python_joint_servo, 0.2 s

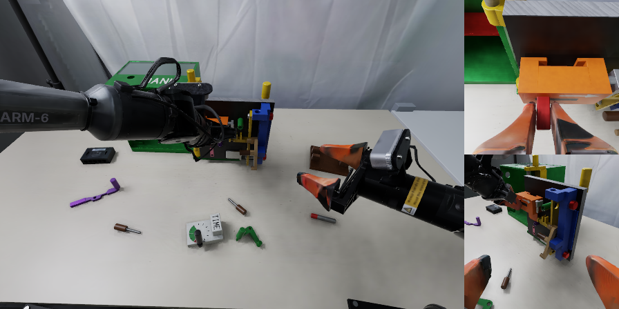R joints -18 74 -13 -75 -64 36, 257 -176 192, 67 70 -24, 72 -70 -3, 99. L joints -38 103 -67 50 34 -78, 383 57 159, 70 -4 -71, -6 -100 0, 12. Camera -14 -12 481, 72 0 -70, 0 -100 0
right.servo_j([-0.315, 1.300, -0.222, -1.315, -1.126, 0.626])
right.gripper.move(0.099)
left.servo_j([-0.662, 1.792, -1.162, 0.864, 0.587, -1.361])
left.gripper.move(0.012)

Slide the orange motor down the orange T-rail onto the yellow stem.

right.gripper.move(0.100)
left.servo_j([-0.655, 1.795, -1.162, 0.881, 0.582, -1.381])
left.gripper.move(0.000)
